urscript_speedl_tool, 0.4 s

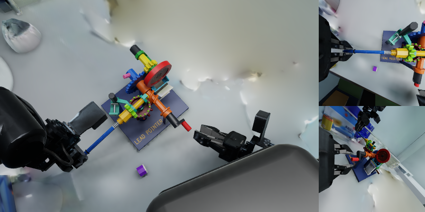R 124 771 115, -83 34 45, 54 69 48, 36. L -214 715 42, 6 100 -7, 69 -9 -72, 10. Camera 907, 0 97 25, 100 0 0

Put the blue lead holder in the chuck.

speedl(in_tool([0.000, 0.000, 0.000, 0.00, 0.00, 0.00]), a=5) # right
rq_move(170) # right
speedl(in_tool([0.017, 0.000, 0.000, 0.00, 0.00, 0.00]), a=5) # left
rq_move(255) # left
